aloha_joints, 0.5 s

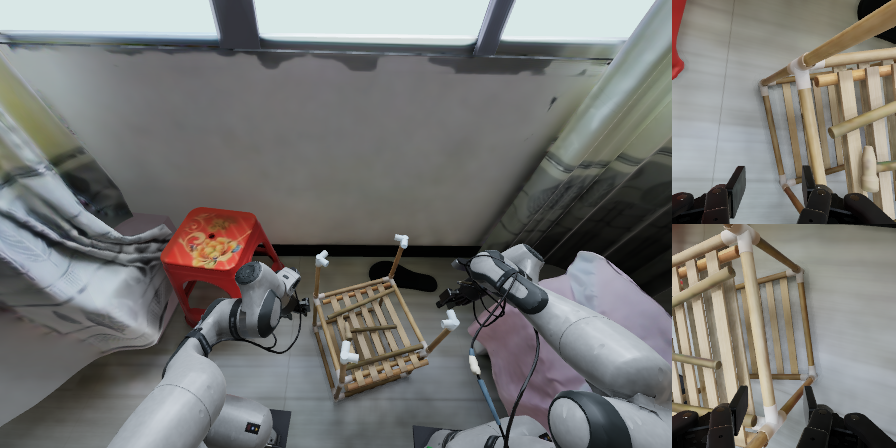R joints 20 -15 -30 -141 20 118 -32, 415 -311 407, -7 44 -90, 20 -88 -44, 52. L joints -6 -45 -8 -167 -25 131 -12, 323 207 414, 14 -25 -96, 21 -94 28, 51. Camera -62 64 1337, 66 4 -75, 9 -100 3
[-0.110, -0.782, -0.147, -2.908, -0.431, 2.278, -0.205, 0.58, 0.347, -0.265, -0.523, -2.469, 0.343, 2.066, -0.565, 0.58]

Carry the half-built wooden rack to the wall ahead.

[-0.167, -0.587, -0.228, -2.879, -0.601, 2.354, -0.281, 0.58, 0.408, 0.012, -0.591, -2.374, 0.660, 1.962, -0.888, 0.59]
